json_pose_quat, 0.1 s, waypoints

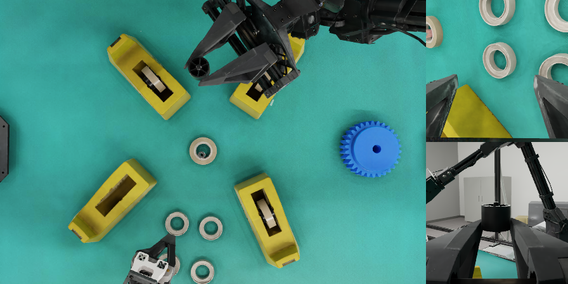R 100 27 236, -54 75 39, 81 59 -1, 23. L -172 86 68, 55 -32 -77, -78 14 -61, 65. Camera -1 13 722, 2 0 -100, 1 -100 0
{"right": {"position": [0.100, 0.027, 0.236], "rotation": [0.744, -0.253, -0.492, -0.376], "gripper": 0.023}, "left": {"position": [-0.172, 0.086, 0.068], "rotation": [0.127, -0.576, 0.745, -0.313], "gripper": 0.065}}

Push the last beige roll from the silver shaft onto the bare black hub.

{"right": {"position": [0.100, 0.028, 0.232], "rotation": [0.740, -0.251, -0.496, -0.378], "gripper": 0.000}, "left": {"position": [-0.112, 0.067, 0.084], "rotation": [0.033, -0.562, 0.794, -0.228]}}
